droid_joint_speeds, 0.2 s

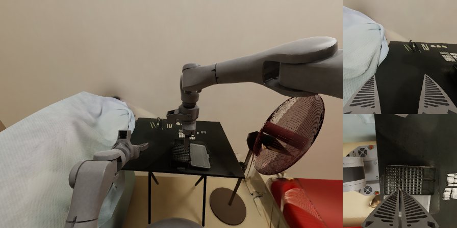R joints 29 -15 -111 -78 44 -61 55, 410 -50 98, 2 -1 -100, 99 -11 2, 2. L joints 81 -1 2 -136 1 67 1, 441 216 83, 84 0 -54, 0 -100 0, 119. Base. Camera -116 26 598, 86 0 -50, 0 -100 0

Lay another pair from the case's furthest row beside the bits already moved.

[0.06, -0.08, 0.00, -0.03, -0.03, 0.04, -0.04, 1.00, 0.00, 0.00, 0.00, 0.00, 0.00, 0.00, 0.00, 0.01, 0.000, 0.000, 0.00]
